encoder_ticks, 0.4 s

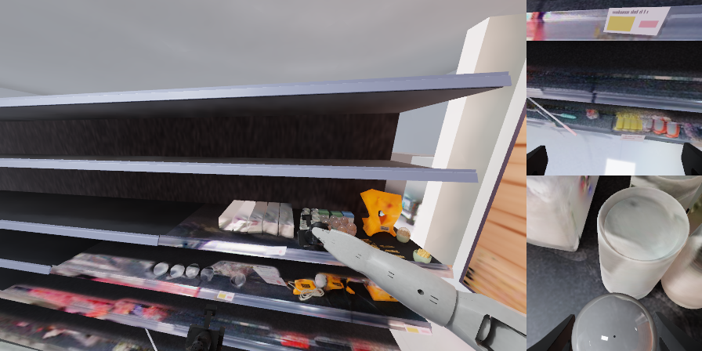R joints -60 -38 62 88 -99 -37 -53, 789 -156 44, 73 2 -68, 4 -100 1, 51. L joints -5 8 -1 -96 -1 41 -1, 597 285 -248, 77 9 -63, -1 -99 -16, 90. Torso joints -37. Base. Camera 138 60 526, 97 0 -23, 0 -100 0
1369,1611,2757,3045,926,1630,1446,51,1989,2140,2041,958,2042,2510,2037,90,-37,0,0,2048

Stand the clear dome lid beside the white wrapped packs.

1322,1679,2814,2996,936,1631,1495,46,1989,2140,2041,958,2042,2510,2037,89,-37,0,0,2048
